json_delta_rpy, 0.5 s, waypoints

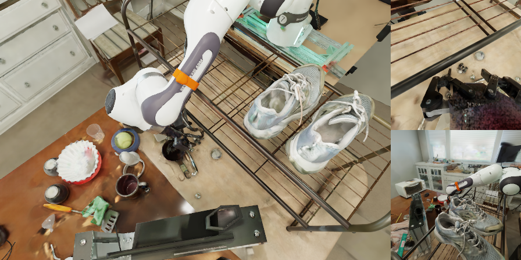R 614 87 62, -52 34 -78, 52 85 2, 89. Camera 833 361 790, -30 -35 -89, -75 66 -1

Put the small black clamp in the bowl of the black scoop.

{"arm": {"position": {"x": -0.9, "y": -1.1, "z": -8.5}, "rotation": {"roll": -1.4, "pitch": 0.1, "yaw": -2.7}}}
